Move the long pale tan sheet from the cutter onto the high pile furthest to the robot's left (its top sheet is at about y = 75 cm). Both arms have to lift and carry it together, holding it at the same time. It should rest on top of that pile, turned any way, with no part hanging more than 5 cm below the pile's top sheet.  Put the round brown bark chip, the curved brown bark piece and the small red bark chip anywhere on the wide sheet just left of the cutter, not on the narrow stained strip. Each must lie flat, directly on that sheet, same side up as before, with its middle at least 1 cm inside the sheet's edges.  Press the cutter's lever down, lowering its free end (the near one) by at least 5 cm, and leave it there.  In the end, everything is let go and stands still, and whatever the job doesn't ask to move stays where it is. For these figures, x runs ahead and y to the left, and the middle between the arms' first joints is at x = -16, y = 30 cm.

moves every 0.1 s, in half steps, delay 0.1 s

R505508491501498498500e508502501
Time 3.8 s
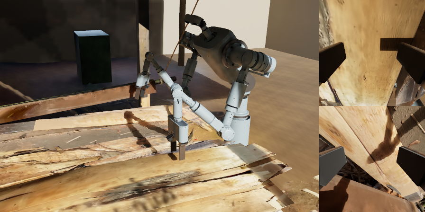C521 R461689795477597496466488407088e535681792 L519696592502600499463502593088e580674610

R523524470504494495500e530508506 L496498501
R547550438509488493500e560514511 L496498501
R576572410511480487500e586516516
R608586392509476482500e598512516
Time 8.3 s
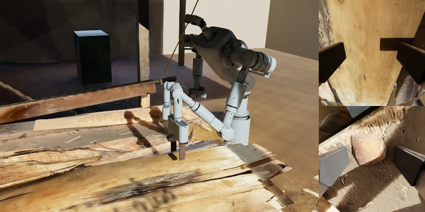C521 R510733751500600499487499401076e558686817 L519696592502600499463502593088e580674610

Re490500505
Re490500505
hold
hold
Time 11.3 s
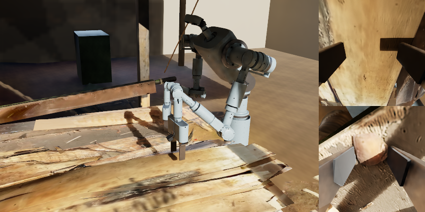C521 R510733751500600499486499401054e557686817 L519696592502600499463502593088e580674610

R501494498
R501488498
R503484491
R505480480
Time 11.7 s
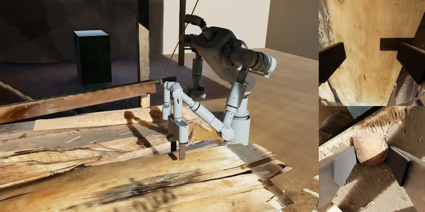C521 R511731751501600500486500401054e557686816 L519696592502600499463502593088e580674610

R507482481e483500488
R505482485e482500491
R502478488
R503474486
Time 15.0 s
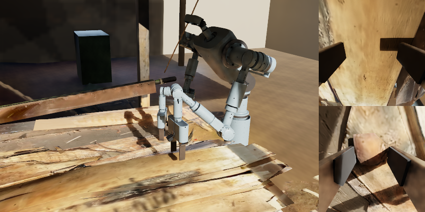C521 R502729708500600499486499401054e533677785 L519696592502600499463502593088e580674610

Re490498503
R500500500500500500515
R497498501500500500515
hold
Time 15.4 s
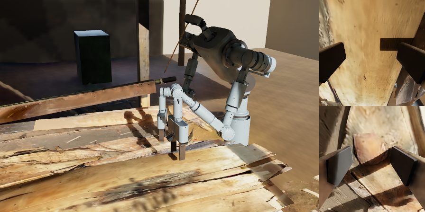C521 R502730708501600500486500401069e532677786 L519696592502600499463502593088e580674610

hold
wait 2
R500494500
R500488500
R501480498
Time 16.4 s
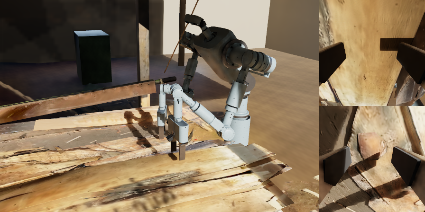C521 R502723709501600500486500401069e531676784 L519696592502600499463502593088e580674610

R499496497e486498504
hold
hold
hold
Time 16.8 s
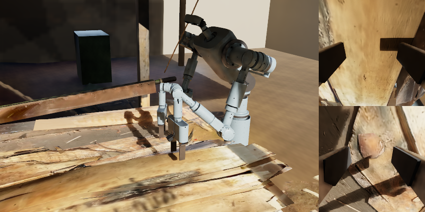C521 R502722708501600500486500401069e530676784 L519696592502600499463502593088e580674610

R501500503499498502500e504502501
R501502509501496504500e511506506
R502502518504492508500e521508507
R504502525504490512500e534514512
R506500532503488516500e545518518
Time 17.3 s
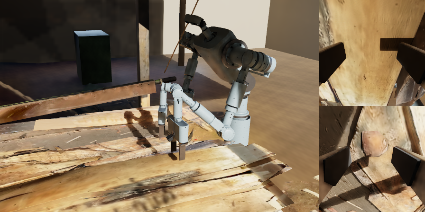C521 R502722712493600501492501400069e535678787 L519696592502600499463502593088e580674610

R509496541505484517500e553520523
R511492546508484518500e560518523
R515486552510486520500e567518526
R519480560510486520500e574516531
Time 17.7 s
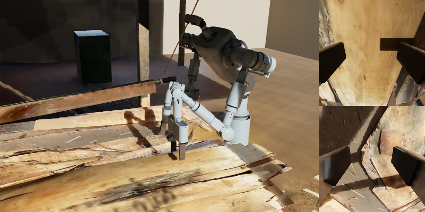C521 R503720721479598505502506400069e546681791 L519696592502600499463502593088e580674610

R521474567510486519500e579514535
R523466572513488517500e582510533
R526462577513490517500e582504533
R531456581514492515500e583500536
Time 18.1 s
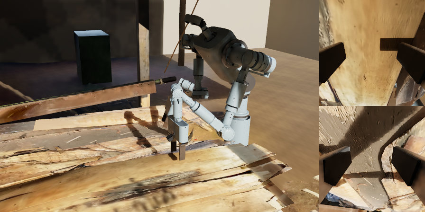C521 R507712736464593511510516402069e562683797 L519696592502600499463502593088e580674610

R534454584515494512500e580496533
R532454584515496512500e578492532
R532454584514498509500e572490530
R534456582515500505500e566488528
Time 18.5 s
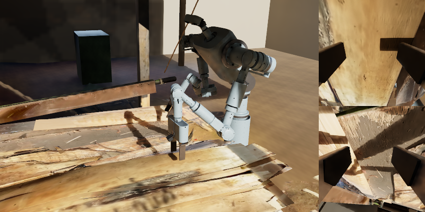C521 R513700757454586522511530405069e580681805 L519696592502600499463502593088e580674610

R532460577513502505500e558486523
R528466565511502504500e550486522
R523472555510502501500e541488517
R518480540506502500500e528490510
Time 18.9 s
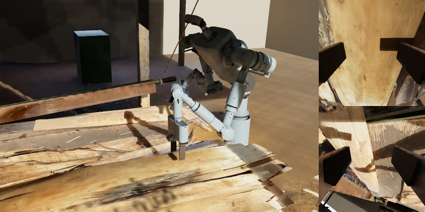C521 R518693769452583529509537408069e588679808 L519696592502600499463502593088e580674610

R511488523e517494506
R506496508e508498503
hold
hold
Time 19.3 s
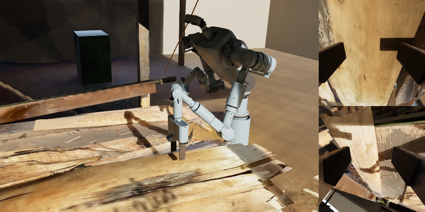C521 R520692772453583530509538408069e591678811 L519696592502600499463502593088e580674610

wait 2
R497500508505500504500e500500506
R489506530513502511500e499502527
R481512559525502519500e496504558
R472512584535500532500e494502589
R463508597545496541500e489498613
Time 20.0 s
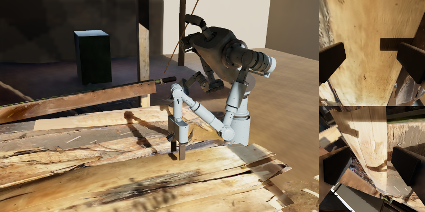C521 R514694787438563546498558419069e590678826 L519696592502600499463502593088e580674610

R462498601550488550500e485488633
R466488596553476555500e481474648
R472482585555462556500e475458661
R480482567557448554500e467442664
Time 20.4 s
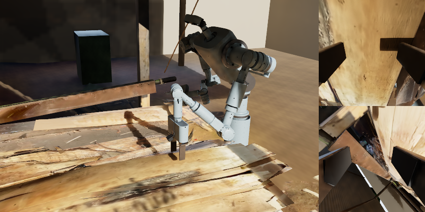C521 R507691806411511544483581444069e585670856 L519696592502600499463502593088e580674610

R497492550555436549500e458426659
R519506536552426540500e451412650
R539524533551420529500e445402637
R555542537551418518500e441396619
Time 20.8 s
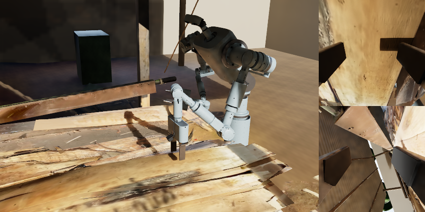C521 R512693813404478485484593467069e575653886 L519696592502600499463502593088e580674610

R565554551548420509500e437394601
R571560562543426498500e440400580
R567558573541438493500e444410563
R557548573535450491500e452426545
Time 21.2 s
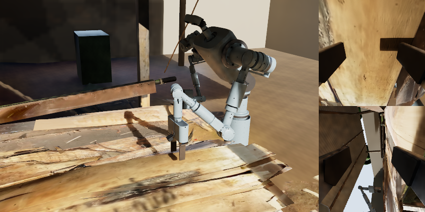C521 R527706826426492434497600492069e563634902 L519696592502600499463502593088e580674610

R544534562526464492500e462444529
R525518538515480495500e478470513
R507506515505492498500e492488506
R501500503
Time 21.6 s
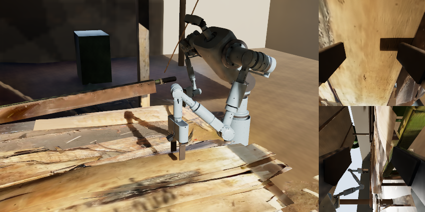C521 R532709833435501424501600501069e558627906 L519696592502600499463502593088e580674610

hold
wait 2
L486502510501504503500e498498499
L448502539503514510500e490496499
L407502582507526517500e480490497
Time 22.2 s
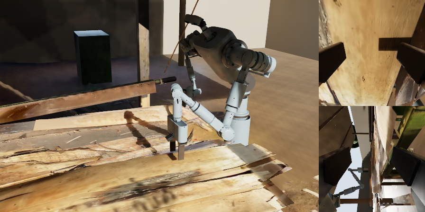C521 R532709833435501424501600501069e558626906 L510697599496600501471498596088e578673610

L382500628513536524500e472486494
L378498671518542526500e468482495
L394498708523546525500e463480495
L425500728525544519500e463478497
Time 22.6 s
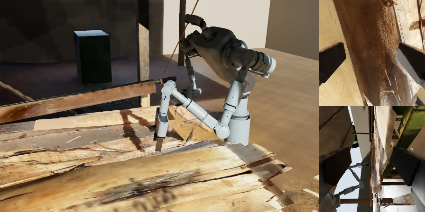C521 R532709833435501424501600501069e558626906 L485697639480596521504480598088e572670609

L462502731528540512500e462478499
L494502714530536506500e466480499
L515504677525528501500e470482500
L523504631518520498500e478486501
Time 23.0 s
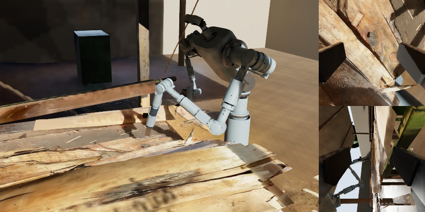C521 R532709833435501424501600501069e558626906 L483697679483589543527462589088e566666609

L518504574509510499500e487492500
L508502526e496498499
L503502503
hold
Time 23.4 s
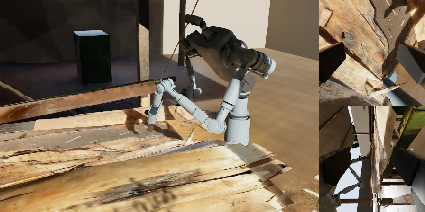C521 R532709833435501424501600501069e558626906 L485697689485587547530458586088e564665609

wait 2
L499502510503500499500e501502504
L497510537511498498500e505510515
L498522571520496497500e516520527
L500530600529494496500e524530540
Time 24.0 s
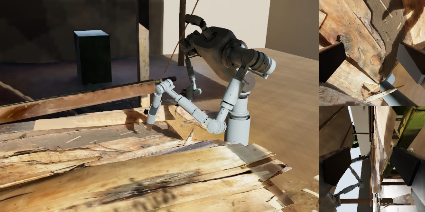C521 R532709833435501424501600501069e558626906 L484699696485583554528452583088e566667613

L501532623536490496500e531536551
L502534639539486493500e535538561
L503530646544482490500e541538570
L501526645546480491500e546536574
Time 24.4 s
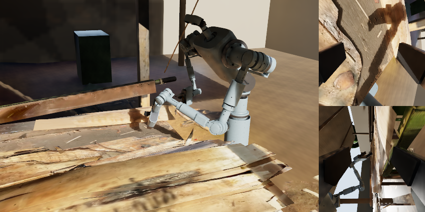C521 R532709833435501424501600501069e558626906 L483706730479560577516424563088e574675627

L502524637543476488500e547532576
L503520624541474487500e547528576
L502518609538474488500e548522572
L501518592532474488500e544516567
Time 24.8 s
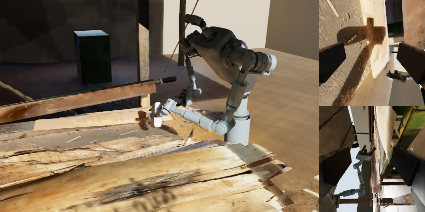C521 R532709833435501424501600501069e558626906 L482709753468539586500409542088e582680640

L501514575527476489500e541512559
L503512558522480491500e534508548
L502510541515484493500e525504537
L503506522508490494500e514502520
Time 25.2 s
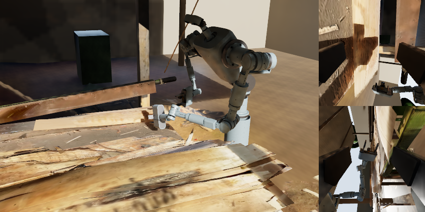C521 R532709833435501424501600501069e558626906 L481712766456527586488404524088e589682650

L502504507e506500506
hold
hold
hold
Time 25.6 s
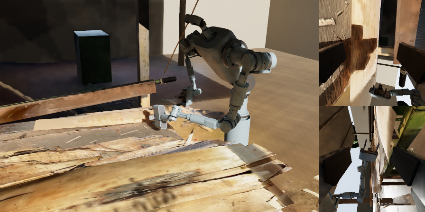C521 R532709833435501424501600501069e558627906 L482712767455527585487404523088e590682652

hold
R492508499 L499500502
R484518498500496500500 L499500504
R482520496 L499502504
R482516496499498502500 Le489498488
R482514496500496500500 Le488498485
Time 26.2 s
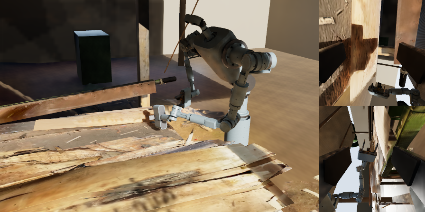C521 R528713832437501422500600501069e557629906 L482712769455526585487403522088e590682652

R479516495 L499500502
R477514494500498500500 L499502502
R479514493499496502500
R479516493 L499502502
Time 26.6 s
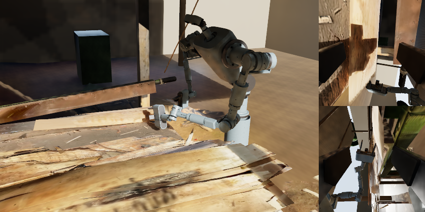C521 R524716831439501421500600501069e555631905 L482712769455526585487403523088e589682651

R477516494500496500500 L497502503
R484510497
R483504494
R478502490 L499502502
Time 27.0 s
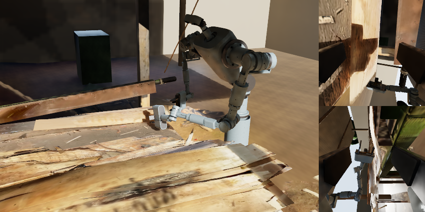C521 R520719830441502420501600501069e554633903 L481713768455527585487404523088e588682651

R475500487 L499502504
R475502487 L499502504
R474502489 L499502504
R474500489 L498502506
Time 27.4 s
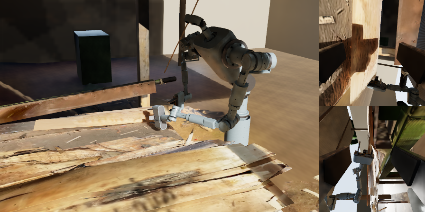C521 R515720827441502419501600501069e552633903 L481714769455527585487404523088e588682651

R474498489 L496502505
R475500487 L496502505e489496496
R482500491 L498502506
R492498497500500500482 L498504506
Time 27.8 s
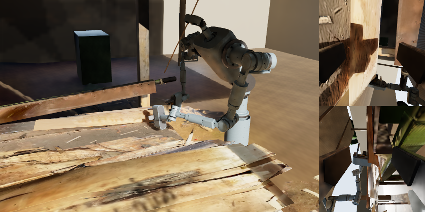C521 R511720825441502419501600501069e550633903 L481714770455526585487404523088e586681652

R498498499500500500482 L495504509
R500494500500500500477 L495506509
R500492500500500500481 L495504509
R500492500500500500477 L495504507
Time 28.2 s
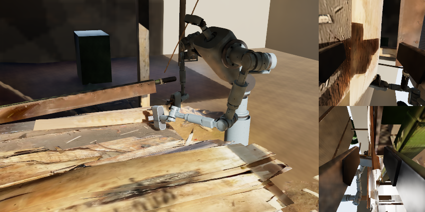C521 R510719825441501419501600501036e550633903 L480715771455527585487404523088e585680652

R500490500500500500481 L497502508
R500488500500500500478 L497502508
R500486500500500500481 L495502507
R500486500497500497492 L496502505
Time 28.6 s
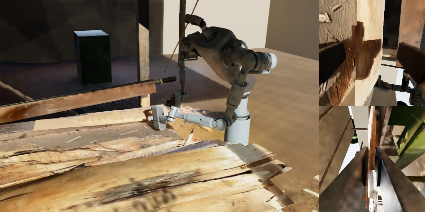C521 R510716824441501419498600503009e549630904 L479716773455527585487404523088e583680654

R500490500497500497492 L498502506
R500494500497500497492 L493502514
L488500523
L493498514
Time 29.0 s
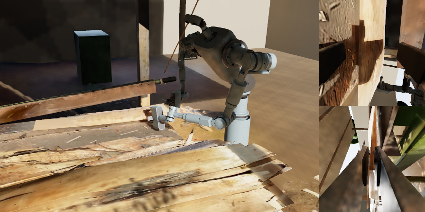C521 R510715825441501419498600502009e549629905 L478716776455527585487404523088e581678656

L493498514
L488500523
L488498521
L489498519
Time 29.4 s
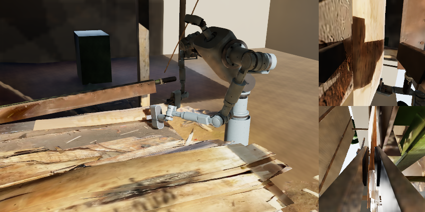C521 R510715824441501419499600502009e549629905 L476716780456527586487404523088e579676659

L488500523
L493498514
L495494507502500501482
R499500502 L495492507504500501482e486494497
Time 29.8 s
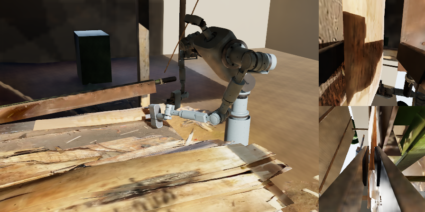C521 R510714825441501419499600501009e549629905 L474715783455525586487403522074e576675661

L496488505505500504477
R501502503 L497486501505500504480
R499500504 L497484501508500503477
L499482502508500503481
